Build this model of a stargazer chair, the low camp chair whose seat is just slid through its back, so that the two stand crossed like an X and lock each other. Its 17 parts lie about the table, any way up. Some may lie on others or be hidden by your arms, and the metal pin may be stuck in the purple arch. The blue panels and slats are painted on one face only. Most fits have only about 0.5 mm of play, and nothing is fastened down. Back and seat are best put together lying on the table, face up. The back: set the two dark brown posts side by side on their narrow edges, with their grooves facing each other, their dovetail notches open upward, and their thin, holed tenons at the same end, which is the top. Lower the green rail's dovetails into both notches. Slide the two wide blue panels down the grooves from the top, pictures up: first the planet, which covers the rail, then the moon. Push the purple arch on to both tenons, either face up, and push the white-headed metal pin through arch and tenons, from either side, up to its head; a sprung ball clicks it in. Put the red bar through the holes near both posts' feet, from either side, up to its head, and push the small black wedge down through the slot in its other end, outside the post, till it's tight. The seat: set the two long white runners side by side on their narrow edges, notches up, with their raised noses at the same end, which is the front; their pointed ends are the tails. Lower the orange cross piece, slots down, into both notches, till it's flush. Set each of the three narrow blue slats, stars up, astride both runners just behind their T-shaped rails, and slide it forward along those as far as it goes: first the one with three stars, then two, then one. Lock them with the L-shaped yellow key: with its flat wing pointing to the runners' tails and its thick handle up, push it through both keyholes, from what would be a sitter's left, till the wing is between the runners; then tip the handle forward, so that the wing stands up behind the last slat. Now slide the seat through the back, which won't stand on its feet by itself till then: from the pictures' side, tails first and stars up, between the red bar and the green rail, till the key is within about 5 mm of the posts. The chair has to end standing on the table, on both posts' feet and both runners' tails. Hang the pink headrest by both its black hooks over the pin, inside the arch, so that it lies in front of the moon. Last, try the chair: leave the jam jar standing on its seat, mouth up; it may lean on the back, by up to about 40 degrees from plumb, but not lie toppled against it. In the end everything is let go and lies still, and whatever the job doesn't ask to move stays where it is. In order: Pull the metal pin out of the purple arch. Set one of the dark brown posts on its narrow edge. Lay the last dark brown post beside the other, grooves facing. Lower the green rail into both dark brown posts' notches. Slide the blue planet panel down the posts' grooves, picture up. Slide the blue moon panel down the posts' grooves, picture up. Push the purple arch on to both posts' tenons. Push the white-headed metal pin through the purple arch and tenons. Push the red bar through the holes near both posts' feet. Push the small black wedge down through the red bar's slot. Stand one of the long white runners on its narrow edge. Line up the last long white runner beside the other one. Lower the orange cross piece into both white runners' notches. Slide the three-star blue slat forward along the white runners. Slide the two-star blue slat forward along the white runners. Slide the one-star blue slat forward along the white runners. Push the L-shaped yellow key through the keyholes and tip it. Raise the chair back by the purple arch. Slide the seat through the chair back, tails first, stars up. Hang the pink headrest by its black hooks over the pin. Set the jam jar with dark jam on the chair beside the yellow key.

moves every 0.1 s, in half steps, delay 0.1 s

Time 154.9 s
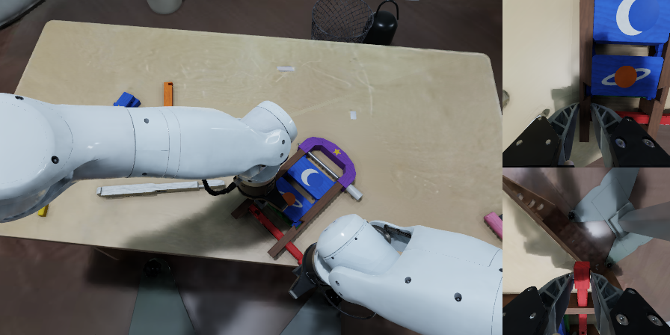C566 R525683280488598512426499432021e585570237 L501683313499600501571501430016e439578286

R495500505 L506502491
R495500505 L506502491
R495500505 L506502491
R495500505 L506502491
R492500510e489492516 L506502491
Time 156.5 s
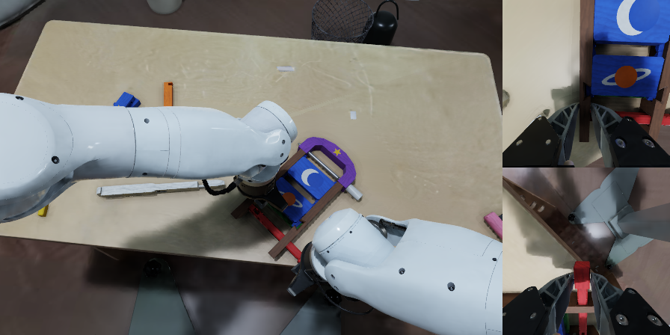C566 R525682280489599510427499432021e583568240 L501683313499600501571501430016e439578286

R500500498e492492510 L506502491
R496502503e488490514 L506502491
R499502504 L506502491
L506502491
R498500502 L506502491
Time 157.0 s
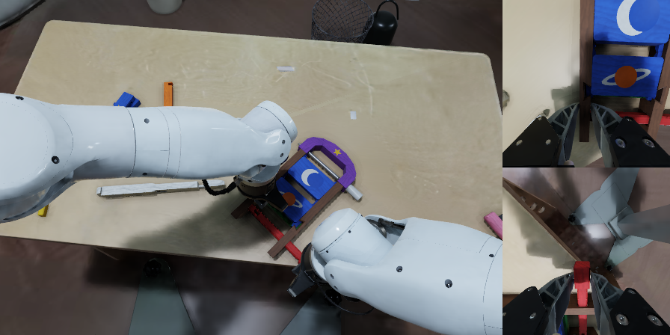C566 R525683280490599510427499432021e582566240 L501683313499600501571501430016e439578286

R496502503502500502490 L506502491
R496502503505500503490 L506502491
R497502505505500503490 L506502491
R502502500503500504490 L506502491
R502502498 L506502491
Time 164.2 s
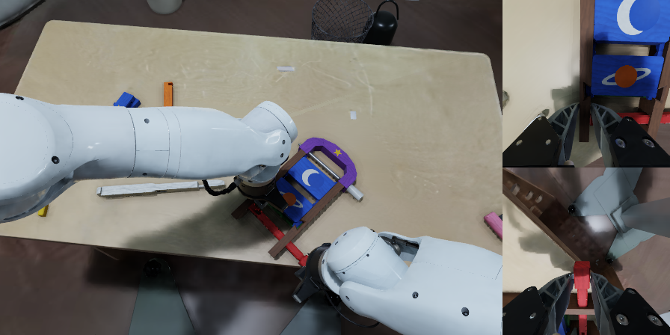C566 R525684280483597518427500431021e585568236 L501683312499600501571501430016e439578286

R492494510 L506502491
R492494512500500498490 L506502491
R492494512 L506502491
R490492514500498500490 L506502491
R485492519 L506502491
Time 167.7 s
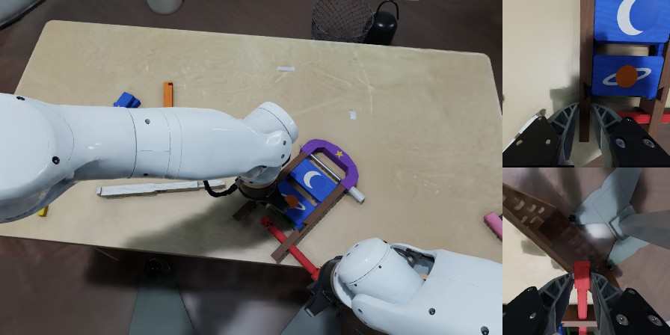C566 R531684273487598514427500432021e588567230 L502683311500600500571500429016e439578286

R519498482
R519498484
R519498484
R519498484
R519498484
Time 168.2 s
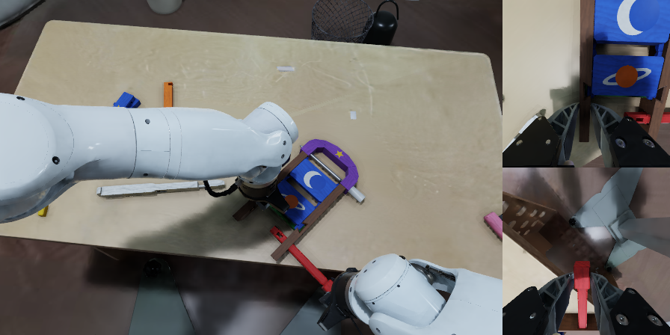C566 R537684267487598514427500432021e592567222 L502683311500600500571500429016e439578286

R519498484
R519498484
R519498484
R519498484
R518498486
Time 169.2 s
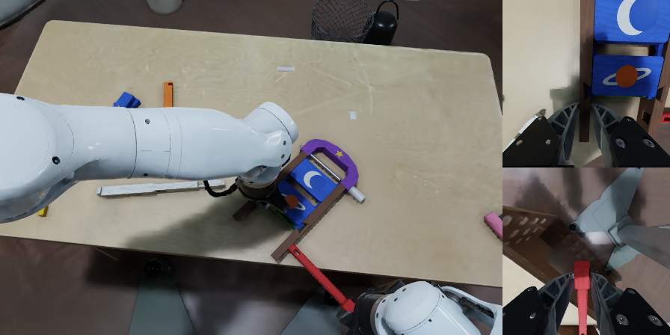C566 R544684259487598514427500432021e595568208 L502683311500600500571500429016e439578286

R509500494
R509498496
R506498499
hold
R501498504
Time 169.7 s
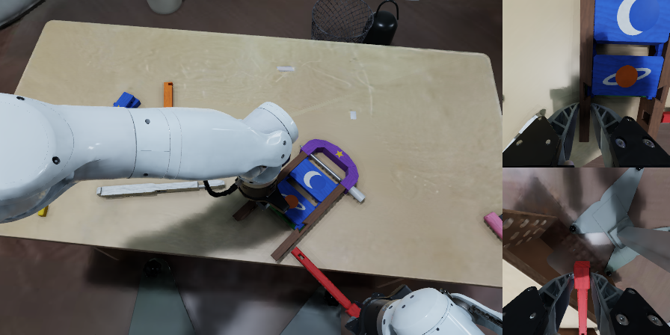C566 R546684257487598514427500432021e595568204 L502683311500600500571500429016e439578286

R501498504
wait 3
R500496502
R499494504498498498490
R498492502e497490519
R501490506497498496490
R501492504
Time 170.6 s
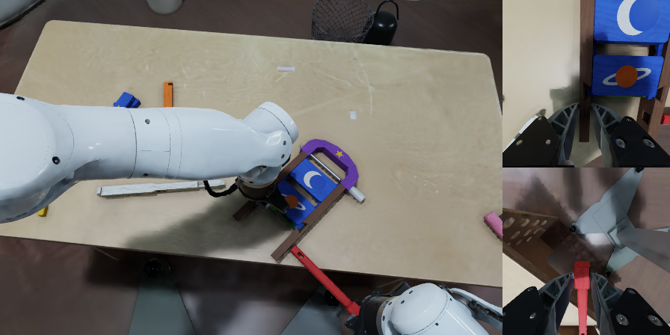C566 R546683258488599512427499431021e595567206 L502683311500600500571500429016e439578286

R499492506497498496490
R499494504
R501498504
R500500500
hold
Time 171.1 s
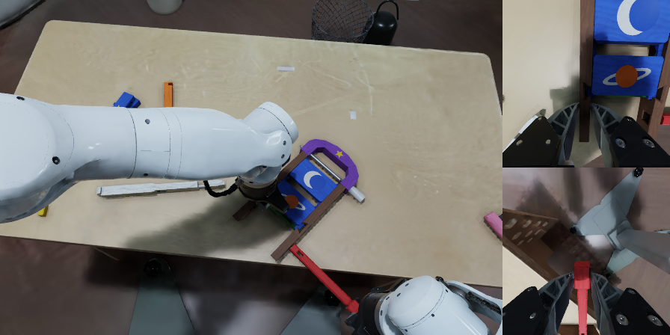C566 R546682259489599511428500431021e595566208 L502683311500600500571500429016e439578286

R498500502
R496498503
R497498505
R497500505
R497500505
R497500507e495490519
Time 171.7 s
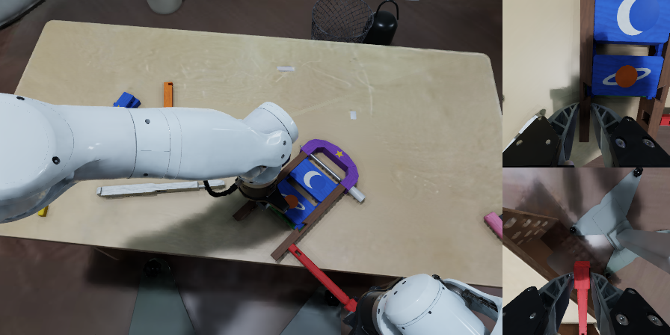C566 R545682259489599511428499431021e595565210 L502683311500600500571500429016e439578286

R497500507e495488519
R499500506
R497500507
R496498509
R492498514
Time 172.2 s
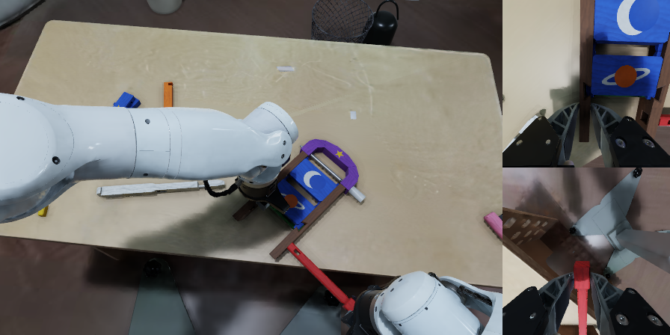C566 R544682260490599510428499431021e594564213 L502683311500600500571500429016e439578286

R489498516
R489498516
R486496521 L501502496
R500500500500500500490 L503502493
R500500500 L505502493
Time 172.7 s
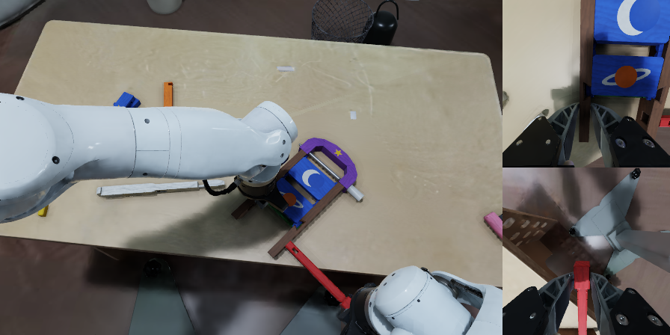C566 R543683260490599509428499431021e593564216 L501683312499600501571501430016e439578286

L504502491
L504502491
L504502491
L504502491
R504500497 L504502491
R509500492 L504502491
R510500488 L504502491
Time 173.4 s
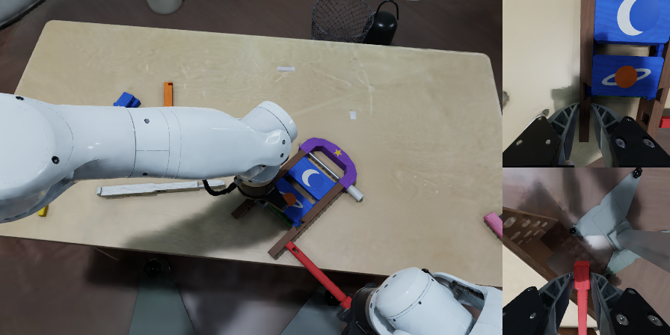C566 R544683260490599510428499431021e594564214 L501683312499600501571501430016e439578286

R510500488 L504502491
R510500488 L504502491
R510500488 L504502491
R506500491e500494498 L504502491
R503502495e497492507 L504502491
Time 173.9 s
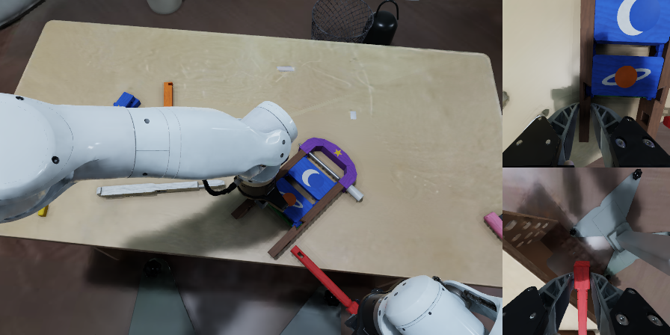C566 R546683258490599509428499431021e594564211 L501683312499600501571501430016e439578286

R502500498 L504502491
L504502491
L504502491
R501502496 L504502491
L504502491
L504502491
L504502491
L504502491
R496502501498502498490 L504502491
R494502503 L504502491
R491502508497500496490 L504502491
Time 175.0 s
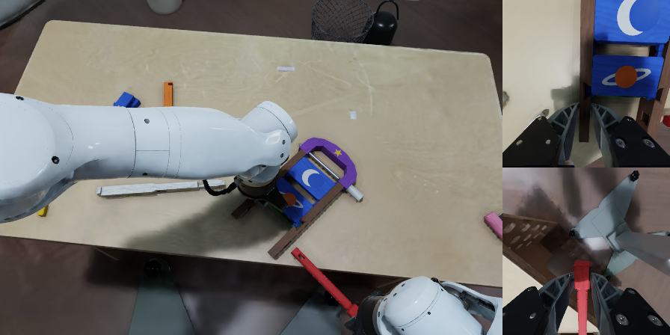C566 R545683257491599508427499432021e594563213 L501683312499600501571501430016e439578286

R493502507 L504502491
R491502508498502498490 L504502491
R493502505497504496490 L504502491
R497500505 L504502491
Re496492511 L504502491
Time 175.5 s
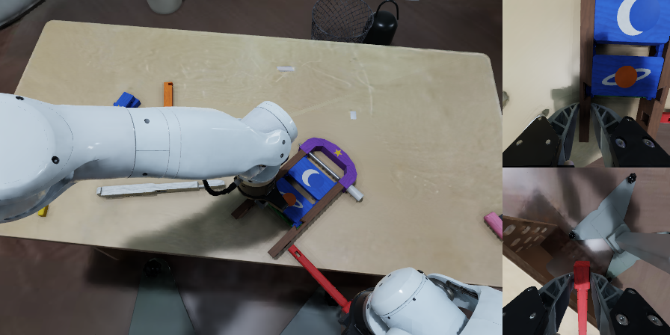C566 R544683258494600506425499433021e593563218 L501683312499600501571501430016e439578286

Re496492509 L504502491
L504502491
L504502491
L504502491
L504502491
L504502491
R498500502 L504502491
R496500503 L504502491
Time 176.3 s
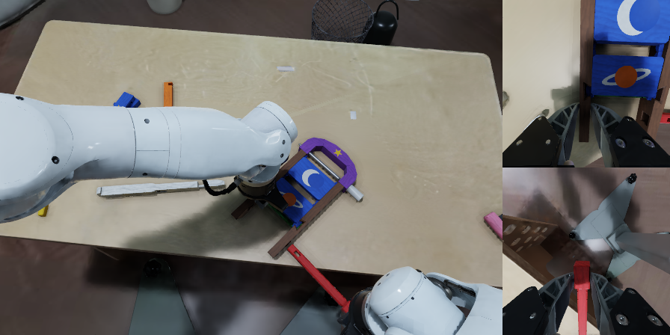C566 R544683258494600506426499433021e592562219 L501683312499600501571501430016e439578286

R496500503 L504502491
R497500505 L504502491
R497500505 L504502491
R497500507 L504502491
R497500505 L504502491
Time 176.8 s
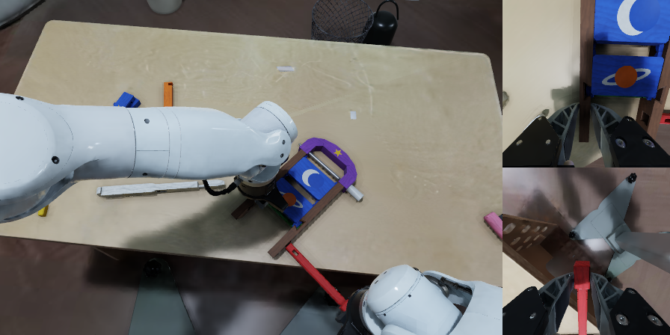C566 R543683259494600506426499433021e592562221 L501683312499600501571501430016e439578286

R497500505 L504502491
R495500505 L504502491
R495500507 L504502491
R496498509 L504502491
R494498509 L504502491
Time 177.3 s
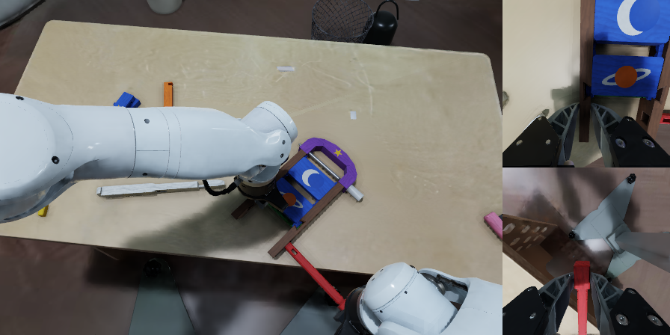C566 R542684259494600505426499433021e591562223 L501683312499600501571501430016e439578286

R490496514e493492516 L504502491
R485496519e492492520 L504502491
R500500500500500500490 L504502491
R500500500 L506502491
L506502491
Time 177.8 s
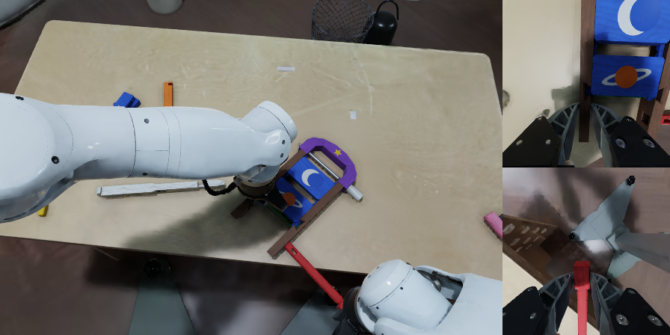C566 R542684259495600504425499433021e590562224 L501683313499600501571501430016e439578286

L506502491
L506502491
R502500498 L506502491
R507500493 L506502491
R507500493 L506502491
R506500491 L506502491
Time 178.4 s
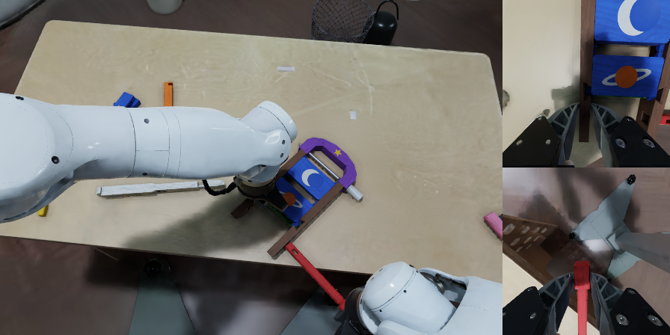C566 R543684259495600504425499433021e591561223 L501683313499600501571501430016e439578286

R510500488 L506502491
R508500488 L506502491
R503500493e497494505 L506502491
Re496494509 L506502491
L506502491
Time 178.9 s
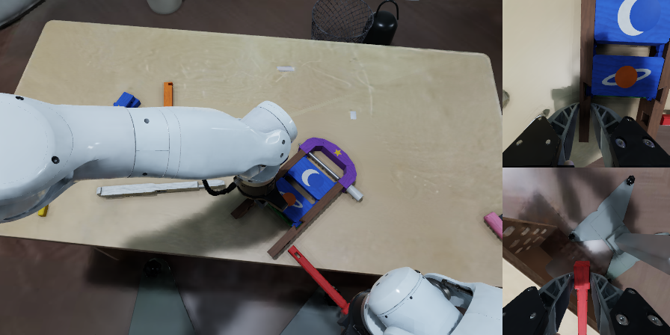C566 R544684257494600504425499433021e591561222 L501683313499600501571501430016e439578286

L506502491
L506502491
L506502491
L506502491
L506502491
R501498504498498498490 L506502491
R499494506 L506502491
R500492512500498498490 L506502491
R500492510499498496490 L506502491
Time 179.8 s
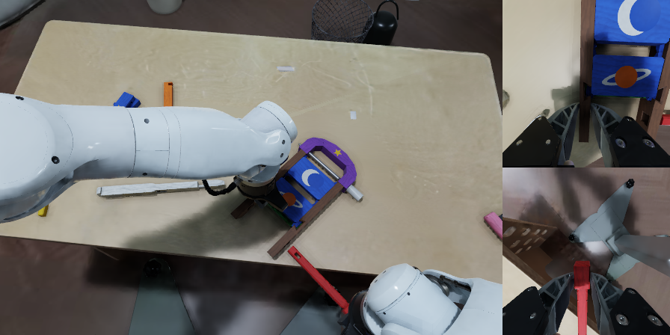C566 R544683258496600503426499433021e590560223 L501683313499600501571501430016e439578286

R500496508 L506502491
R499498506 L506502491
L506502491
L506502491
L506502491
L506502491
L506502491
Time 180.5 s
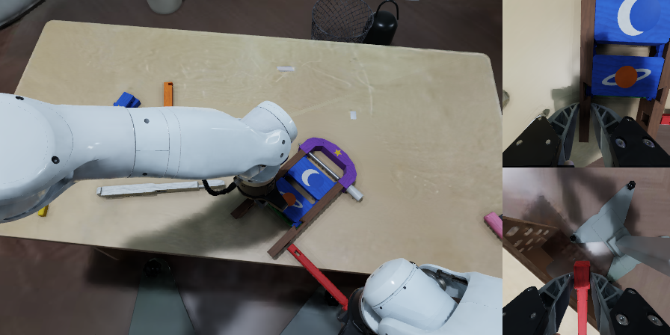C566 R544682259497600503426500432021e590559224 L501683313499600501571501430016e439578286

L506502491
L506502491
R498500500 L506502491
R496500501 L506502491
R496500503 L506502491
R496498503500500502490 L506502491
R497498505 L506502491
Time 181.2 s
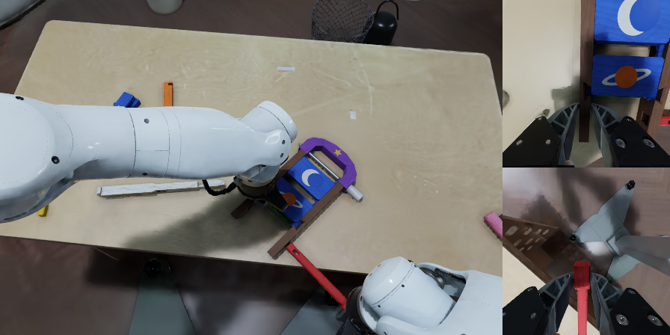C566 R543682259496600502427499432021e589559225 L501683313499600501571501430016e439578286

R497500505e494492511 L506502491
R497500505e493492516 L506502491
R501500504 L506502491
R499500504 L506502491
R497500505 L506502491
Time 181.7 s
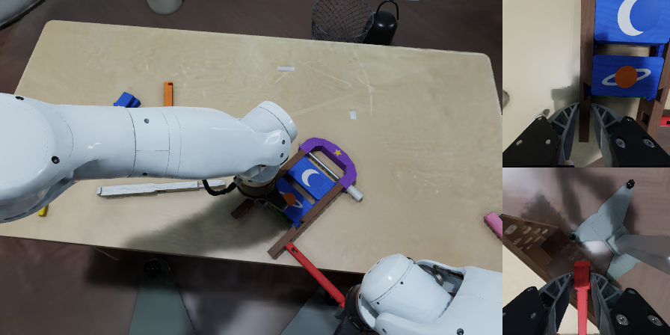C566 R543682260496600502426499432021e589558227 L501683313499600501571501430016e439578286

R495500507 L506502491
R495500507 L506502491
R492500510 L506502491
R490500512 L506502491
R490500512 L506502491
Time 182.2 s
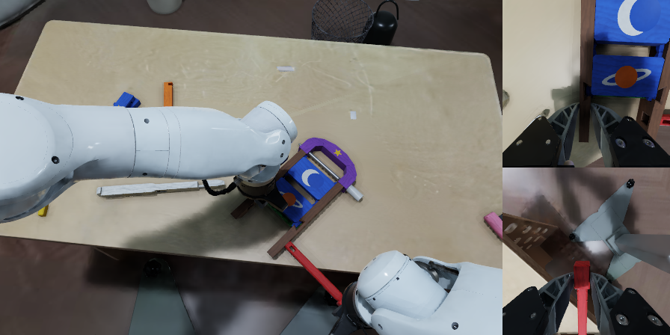C566 R541682261496600502426499432021e588558229 L501683313499600501571501430016e439578286

R490500512 L506502491
R490500512 L506502491
R492500512 L506502491
R492500512 L506502491
R490500512 L506502491
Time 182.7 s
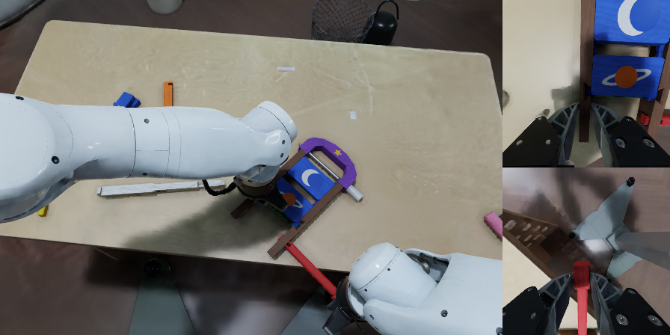C566 R539682264496600502426499432021e586559232 L501683313499600501571501430016e439578286

R490500512 L506502491
R490502510 L506502491
R490502512 L506502491
R492500510 L506502491
R492500510 L506502491
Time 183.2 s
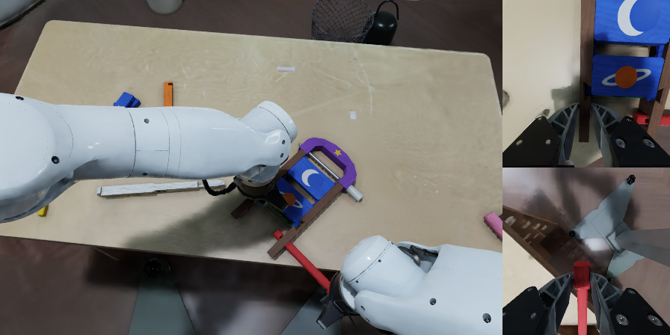C566 R537682266496600502426499432021e585559235 L501683313499600501571501430016e439578286

R490500512 L506502491
R492500512 L506502491
R492500512 L506502491
R490500512 L506502491
R492500510 L506502491
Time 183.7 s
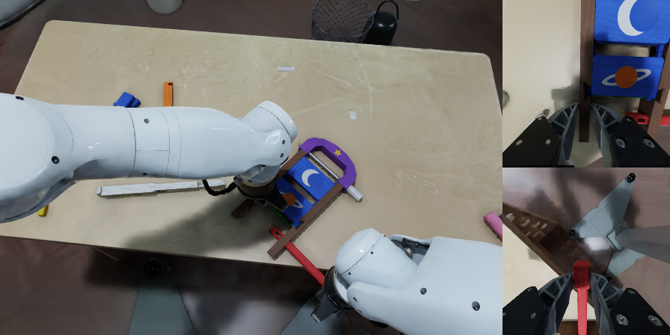C566 R535682269496600502426499432021e583559237 L501683313499600501571501430016e439578286

R492502510 L506502491
R490502512 L506502491
R492500512 L506502491
R492500510 L506502491
R492500510 L506502491
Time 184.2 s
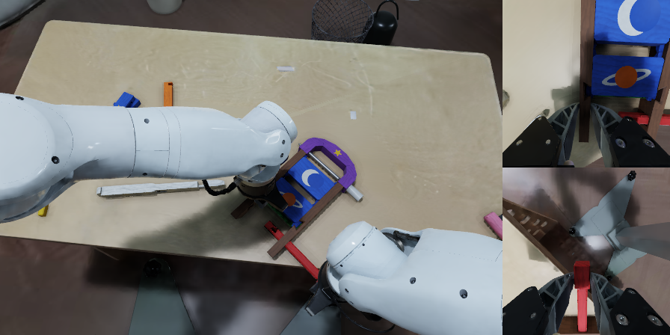C566 R533683271496600502426499432021e581560240 L501683313499600501571501430016e439578286

R492500510 L506502491
R492502510 L506502491
R490502512 L506502491
R492500510 L506502491
R494500509 L506502491
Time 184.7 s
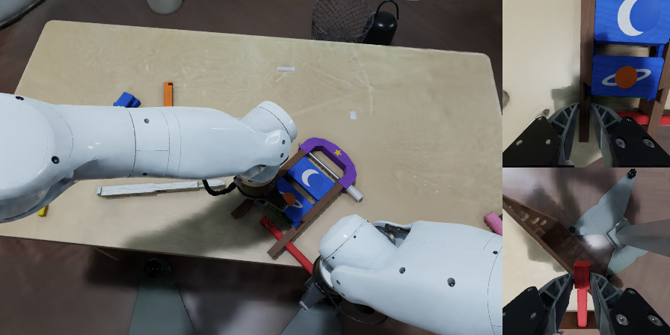C566 R530683273496600503426499432021e580560243 L501683313499600501571501430016e439578286

R492500510 L506502491
R492500510 L506502491
R492502510 L506502491
R492502512 L506502491
R494500509 L506502491
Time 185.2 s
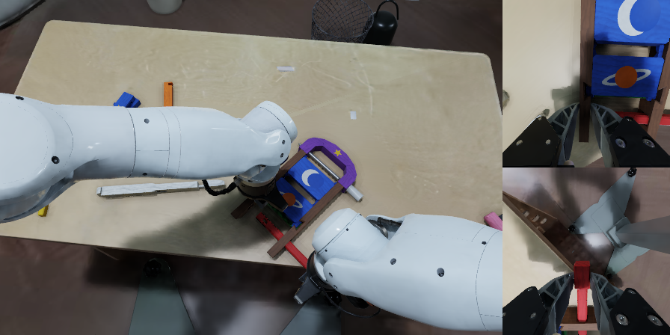C566 R528683276496600503426499432021e578560245 L501683313499600501571501430016e439578286

R492500510 L506502491
R490502510 L506502491
R492502510 L506502491
R497500505 L506502491
L506502491
